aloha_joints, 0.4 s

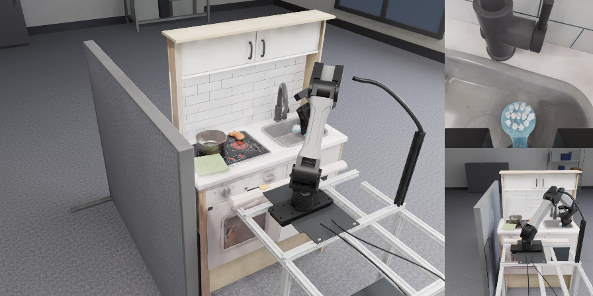R joints -48 139 103 -32 -36 -58, 396 -342 -20, 64 16 -75, 28 -96 3, 17. Camera -691 665 801, 74 -42 -53, -49 -87 1
[-0.846, 2.434, 1.803, -0.558, -0.630, -1.013, 0.22]

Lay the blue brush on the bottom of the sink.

[-0.836, 2.481, 1.792, -0.557, -0.616, -1.006, 0.60]
